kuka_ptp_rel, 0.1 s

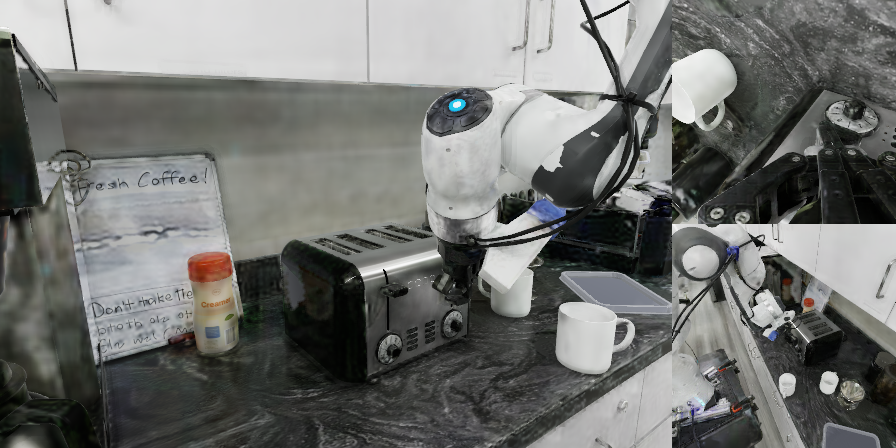R joints -33 21 38 -137 -86 137 74, 520 -33 118, 29 -50 -81, 6 86 -51, 0. Camera 143 516 375, 78 -59 -21, -61 -79 -3

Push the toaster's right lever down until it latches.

PTP_REL {A1 0.00, A2 0.33, A3 -0.07, A4 0.19, A5 0.07, A6 -0.01, A7 -0.13}
GRIP(0.5)
